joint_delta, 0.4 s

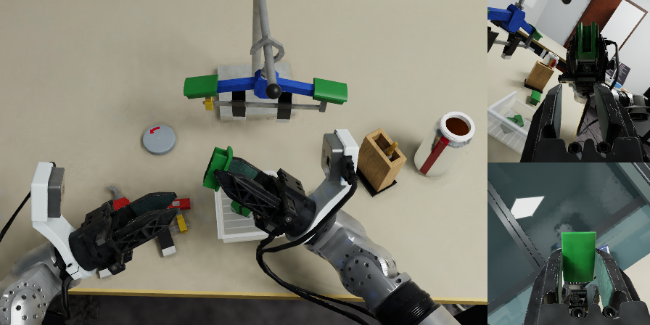R joints -32 -28 40 12 91 -1 49, 305 20 198, 29 80 53, 82 8 -57, 27. L joints -10 28 9 -3 -59 43 -60, 280 84 157, 38 -88 27, -79 -16 59, 29. Camera 68 -2 670, 46 0 -89, 0 -100 0

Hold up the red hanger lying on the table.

R500500500500500500500473 L479643490525573527448494
